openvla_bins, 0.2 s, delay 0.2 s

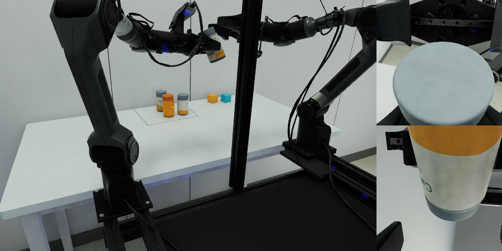R 85 -299 787, -97 -5 -25, 24 15 -96, 84. L 72 -234 791, 93 2 37, 37 10 -92, 50. Camera 446, 0 -92 -40

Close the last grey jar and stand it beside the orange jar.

133 119 133 133 136 134 215 120 130 143 127 119 127 113
